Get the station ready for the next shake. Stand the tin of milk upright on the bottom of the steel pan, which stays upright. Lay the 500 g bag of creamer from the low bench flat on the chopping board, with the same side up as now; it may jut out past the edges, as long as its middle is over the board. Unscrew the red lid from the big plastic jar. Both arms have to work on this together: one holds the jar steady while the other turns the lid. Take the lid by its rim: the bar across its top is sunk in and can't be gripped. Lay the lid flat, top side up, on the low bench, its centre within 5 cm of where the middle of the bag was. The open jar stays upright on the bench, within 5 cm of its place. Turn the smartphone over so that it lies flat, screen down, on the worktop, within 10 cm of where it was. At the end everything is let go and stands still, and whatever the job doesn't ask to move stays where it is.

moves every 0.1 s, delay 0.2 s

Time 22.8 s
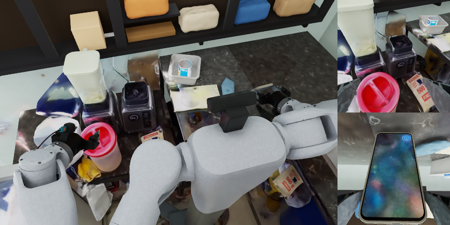C554 R604700429473535590404500471076e652614337 L424674357514555582599500483083e458635239

R507511484493500498490
R506509486494500498490
R506511487494501498490
R506513487494501498490
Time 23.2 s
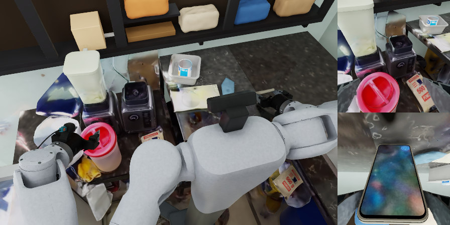C554 R605702424473542587404500471076e651610336 L424674357514555582599500483083e458635239

R506514486493501497490
R507515486492501497490
R506513486493500498490
R506513487493500498490
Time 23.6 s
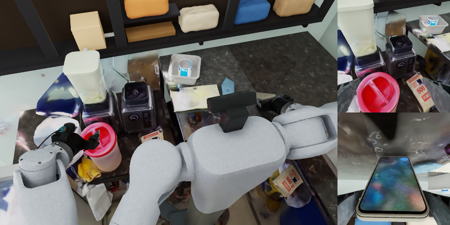C554 R606706420475549583404500471076e650608335 L424674357514555582599500483083e458635239

R506512488494501498490
R505512490494501498490
R505515490493500498490
R505515490493500497490
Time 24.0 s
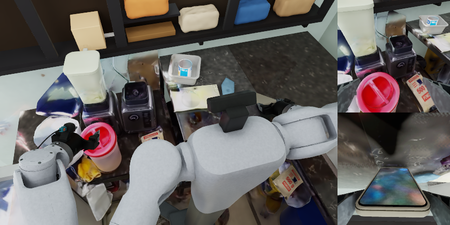C554 R608710416476556579404500471076e650607335 L424674357514555582599500483083e458635239

R505515491493501497490
R504515491493501498490
R504515491493500498490
R504511494495500499490
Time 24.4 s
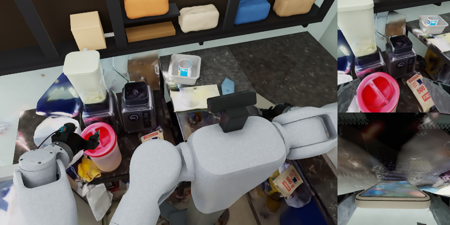C554 R609715412478564574404500471076e650607335 L424674357514555582599500483083e458635239

R503511496496501499490
R503515496496501498490
R503517495496500498490
R503516495496500499490
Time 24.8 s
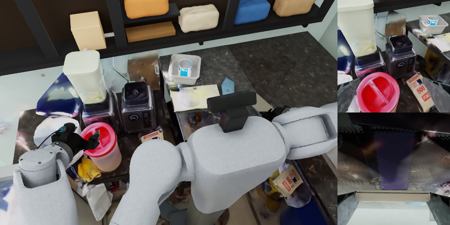C554 R609720410479569569404500471076e650608336 L424674357514555582599500483083e458635239

R503515496496500499490
R502511497497500499490
R502509498
R502509498
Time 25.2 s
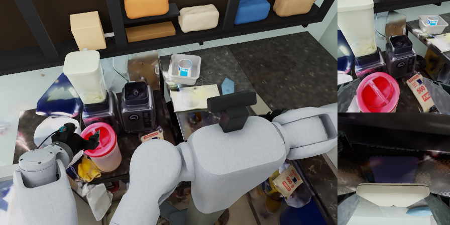C554 R610725409480572566404500471076e651611338 L424674357514555582599500483083e458635239

R502507498499501500514
R502505498499501500507
R502503498499501500506
R502502498
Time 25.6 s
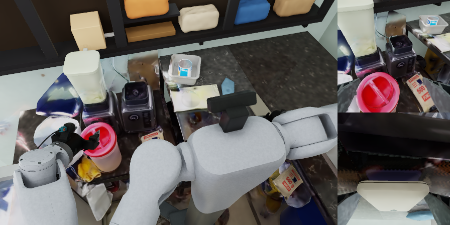C554 R610727409480573566404500471078e651613339 L424674357514555582599500483083e458635239

R502502498
R502502498
R502496498
R501489499
R501485500
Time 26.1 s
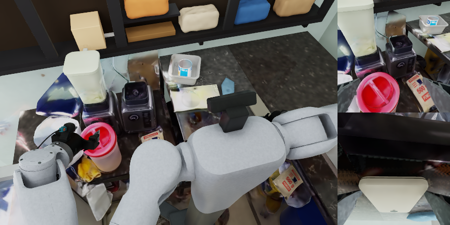C554 R610727409481573565404500472081e651613339 L424674357514555582599500483083e458635239

R500483502
R500483502
R500483502
R500489502
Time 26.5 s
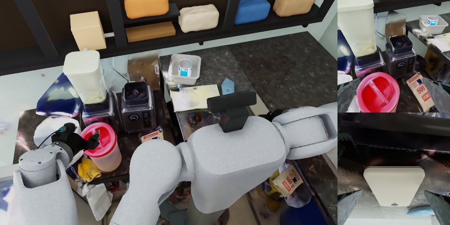C554 R610723408481574565404499472081e650609337 L424674357514555582599500483083e458635239

R500495502
R500498501
R500498501
R499498501
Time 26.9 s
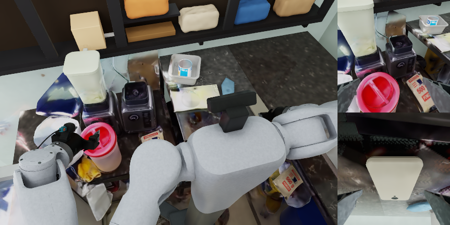C554 R610719409481574565404500472081e649606335 L424674357514555582599500483083e458635239

R499499501
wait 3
L501503501499501501500e497499501
L503512505495504503500e488495506
L506525510490508507500e475491513
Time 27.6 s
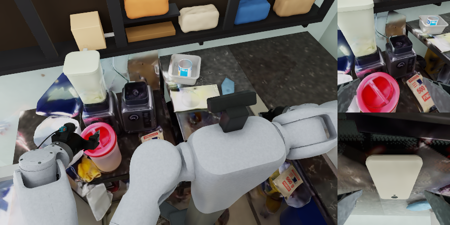C554 R610719409481573565404500472081e649606335 L424674356514556582599500483083e457635240

L509537514485512510500e464487520
L513545517483516513500e457486529
L517550520483519515500e453487537
L521553521483522516500e452490545
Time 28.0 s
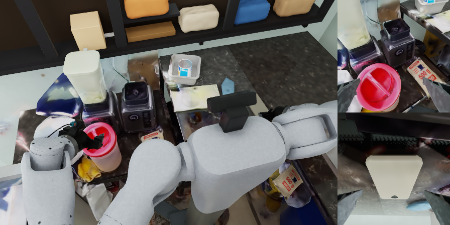C554 R610719409481573565404500472081e649606335 L426685361515569570595509470083e448631246

L526553521485524517500e454495552
L531551522488525516500e459500556
L536549522491525514500e465506558
L540544522494524513500e472511556
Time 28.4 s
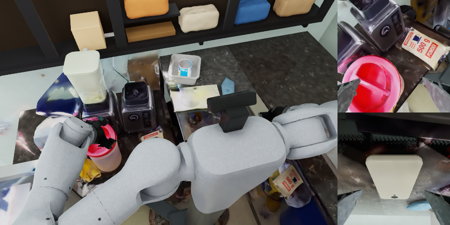C554 R610719409481573565404500472081e649606335 L433706369513586549577522441083e430628263

L540538519497522511500e480513551
L539530516499519507500e486514543
L533522511499514504500e492512533
L520512507500508503500e496508520
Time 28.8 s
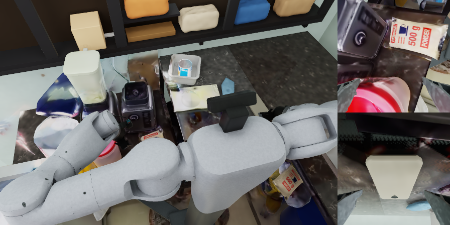C554 R610719409481573565404500472081e649606335 L448722377510591540549530418083e420632283

L508506503500503501500e498504508
L502502500
hold
hold
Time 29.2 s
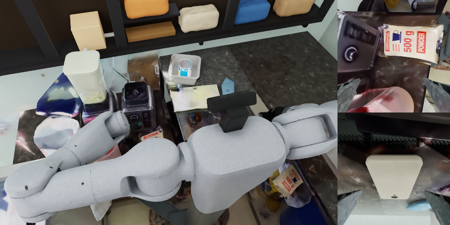C554 R610719409481573565404500472081e649606335 L454726380511592538540531414083e418635291

hold
L499505503500501501500e499502505
L498518510501501505500e498509517
L501536518503502509500e498519532
L508551522505504512500e500530543
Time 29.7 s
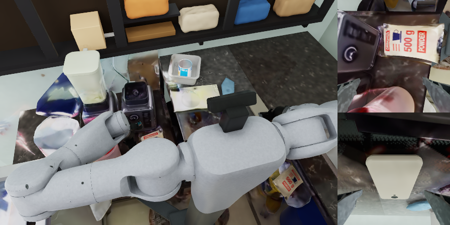C554 R610719409481573565404500472081e649606335 L454728381510592539539532414083e418636294

L519559522506506513500e506540548
L532560519507508512500e513547547
L543555515509510510500e519549541
L548546510509510508500e523547532
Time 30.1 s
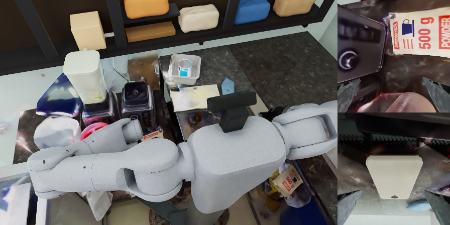C554 R610719409481573565404500472081e649606335 L457746392495587548527548416083e419648309

L544534504508508506500e522539522
L531520501505505503500e516525513
L514510498e507511505
L502502500
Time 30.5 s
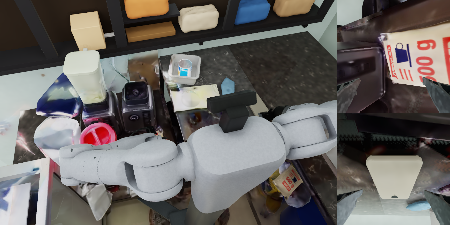C554 R610719409481573565404500472081e649606335 L473762397493579560512561421083e427664321

hold
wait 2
L499503505
L498507510
L499509513
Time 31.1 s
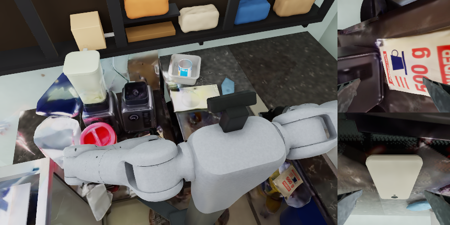C554 R610719409481573565404500472081e649606335 L475764397493579561510561422083e428666322

L500506509
L500506509
L500508510
L498508513
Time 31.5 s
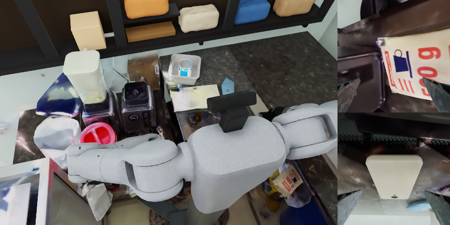C554 R610719409481573565404500472081e649606335 L474766400492579561510561422083e430668324

L499506509
L500508505
L502512501
L502513499
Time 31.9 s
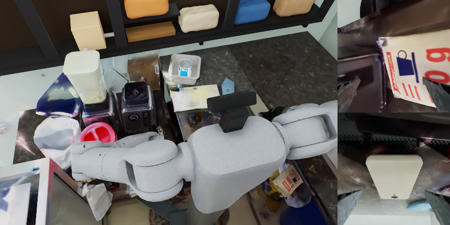C554 R610719409481573565404500472081e649606335 L473769404492579561510561422083e432669326

L501510497
L501506497
L502504491
L502504485
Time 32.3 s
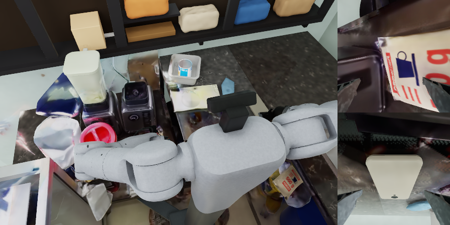C554 R610719409481573565404500472081e649606335 L473772405492578562510562422083e433671327

L503504480
L503505478
L503505481
L503505480
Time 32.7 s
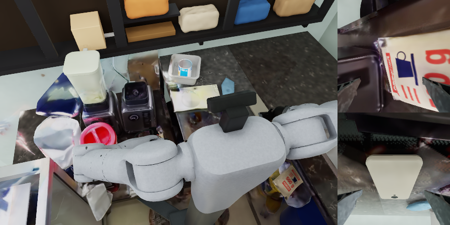C554 R610719409481573565404500472081e649606335 L474772402493578563510563423082e432671325

L502505479
L502505477
L502505477
L502505480
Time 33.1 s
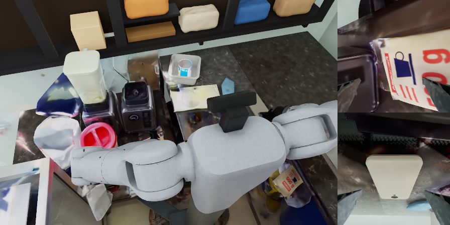C554 R610719409481573565404500472081e649606335 L475771397493578563510563423082e431671322

L502505481
L502505479
L503505478
L503505478
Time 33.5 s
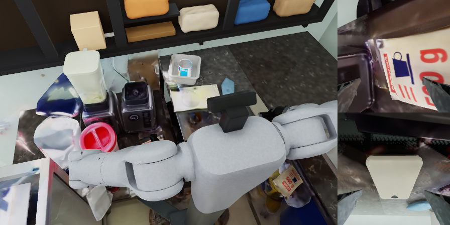C554 R610719409481573565404500472081e649606335 L475771392493578563510563423082e430671320

L502505480
L501505486
L501505490
L501499490499500500500
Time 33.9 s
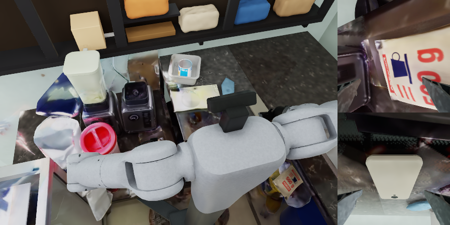C554 R610719409481573565404500472081e649606335 L476772387493578563510563423082e430671317

L501493488500500501500
L501490489501500501500
L502490494
L501489494502500500500
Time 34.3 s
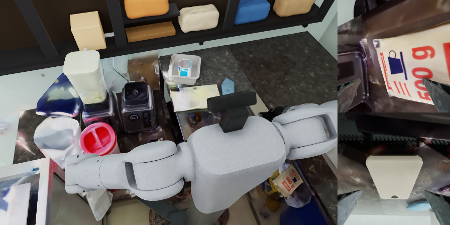C554 R610719409481573565404500472081e649606335 L476770384492578563510563423082e429670316

L501487494503500500500
L501486493503500500500
L501489495
L500495497
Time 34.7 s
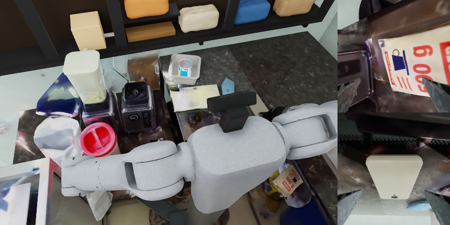C554 R610719409481573565404500472081e649606335 L477765382492575565510566425082e428668313

hold
hold
hold
hold
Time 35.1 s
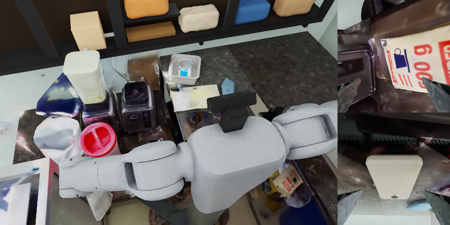C554 R610719409481573565404500472081e649606335 L476763381492575566510567426082e427668312

L501500497502500500500e500501497
L502502490505500500500e502506490
L504505479508500501500e505510482
L504506470509500502500e506512476
L506504464509500501500e507512474
L505501466508499501500e506509477
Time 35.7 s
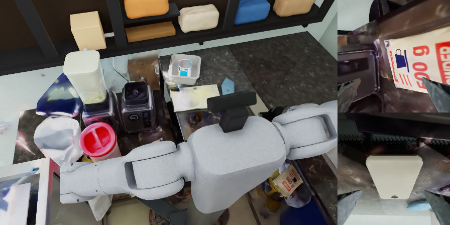C554 R610719409481573565404500472081e649606335 L478763377491567574509574434082e428670307

L503502475505499501500e505506484
L501502488e502503493
L501501497
L500501500
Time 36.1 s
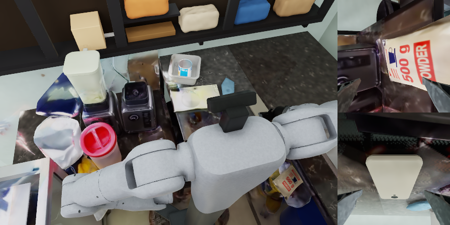C554 R610719409481573565404500472081e649606335 L479763367490559580508581442082e430673300

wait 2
L501502497e501501499
L501506487503500500500e504505493
L502510473506500501500e509510485
L503513459507500501500e512512479
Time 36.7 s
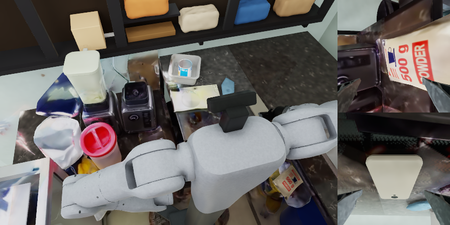C554 R610719409481573565404500472081e649606335 L479763366489557582508582444082e431674298

L505511454507501501500e513511477
L505508457505501501500e512508479
L504505470503500500500e508505486
L502502487e504502494
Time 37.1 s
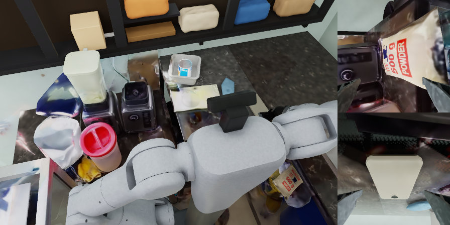C554 R610719409481573565404500472081e649606335 L480766352489547588506588453082e434677291

L500501497
hold
hold
hold
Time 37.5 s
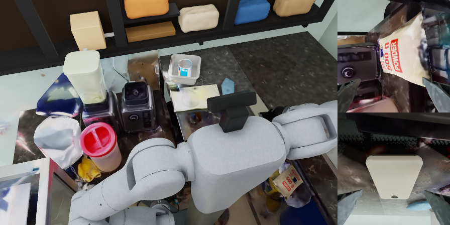C554 R610719409481573565404500472081e649606335 L481766346489545588506589455082e437679288

L500506500501500500500
L500512501503500501500
L501515502503500501500
L501516501503500500500
L501515501504500500500
L501512501
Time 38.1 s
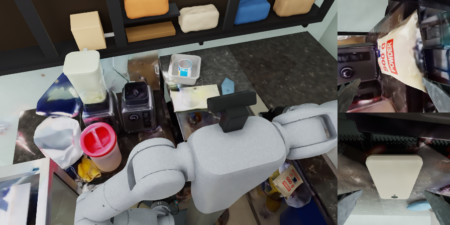C554 R610719409481573565404500472081e649606335 L481771347489542590506591458082e440682288

L501512501502500501500
L500513502503500501500e515510493
L501515501504500501500e518512493
L500516500503499501500
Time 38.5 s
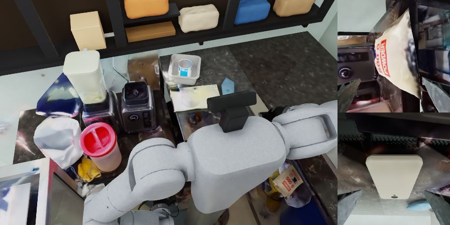C554 R610719409481573565404500472081e649606335 L481776348489538592505593462082e445686288

L501515501503500501500
L501511502
L500506506502500500500
L499502512e506503499
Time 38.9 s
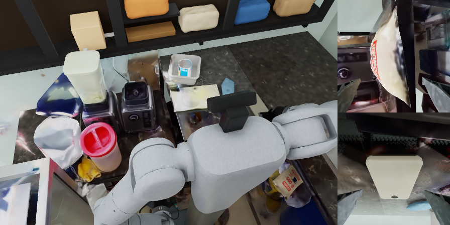C554 R610719409481573565404500472081e649606335 L481781348489534593504594467082e451691287

L498500516502500501500e504502500
L496501515
L499501511
L498500514502500500500
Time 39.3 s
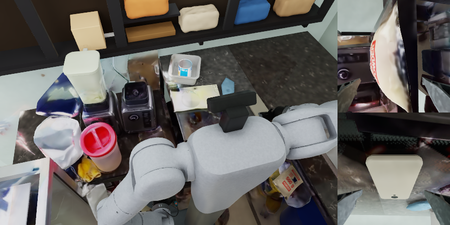C554 R610719409481573565404500472081e649606335 L481783352488532594504595469082e453692288

L499501515
L498501517502500500500
L498500517
L499500513502500501500
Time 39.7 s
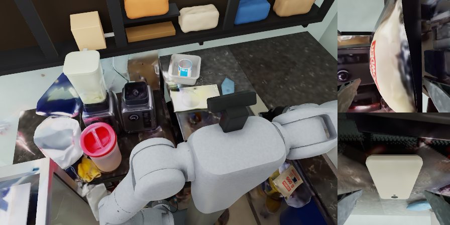C554 R610719409481573565404500472081e649606335 L480783357488530595504595470082e454693290

L499500513e505503501
L499501515
L497501515502499500500
L498500516
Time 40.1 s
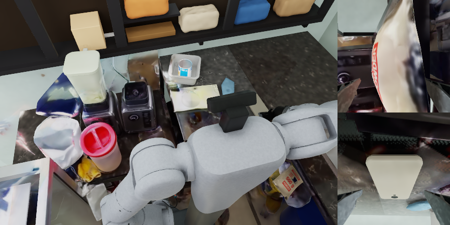C554 R610719409481573565404500472081e649606335 L480783363488528595503596472082e455694292

L499500513
L499500507
L500500503
L500500502500501500460
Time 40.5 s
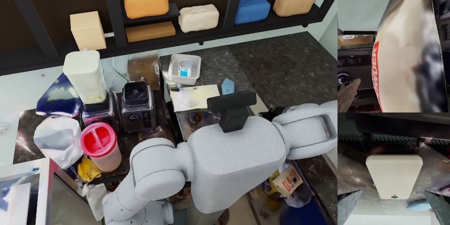C554 R610719409481573565404500472081e649606335 L479783367488527596504596474082e456695293

L501500501501501500460
L501499501501500500460
L500501501500500500460
L500500501500500500460
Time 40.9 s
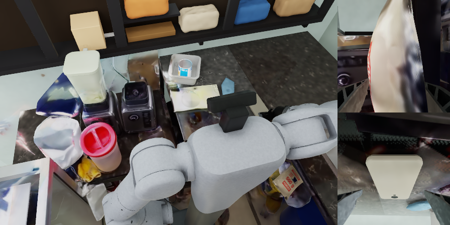C554 R610719409481573565404500472081e649606335 L479783368488526596503597475056e456695294

L500500500500500500460
L500500500500500500460
L500494500
L500488500
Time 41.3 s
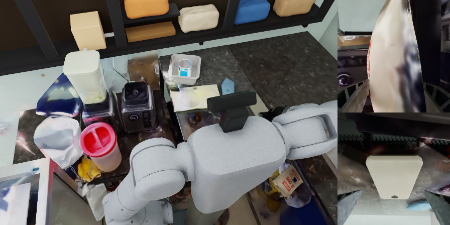C554 R610719409481573565404500472081e649606335 L479783368488526596503597475053e456695294

L500485500
L499485499500500500460
L500484498500500500460
L500490498500500500460
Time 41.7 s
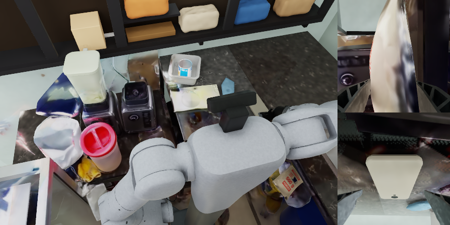C554 R610719409481573565404500472081e649606335 L479779368488526596504597474049e453693293

L500490499500501500460
L500487499500501500460
L500483499501500500460
L501482501501500500460
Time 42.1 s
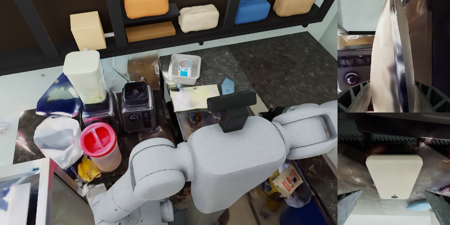C554 R610719409481573565404500472081e649606335 L479775368488527595504596473044e449690292

L501481502
L500486502
L501492502
L501495502
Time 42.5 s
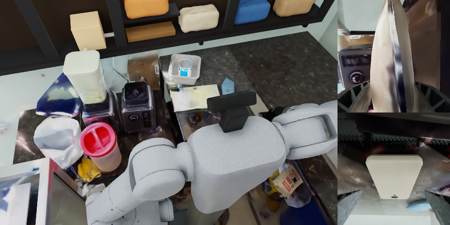C554 R610719409481573565404500472081e649606335 L479770367488528595504596472043e445688291

L501496502
L501495502
L501495502
L501496502
L500498501
hold
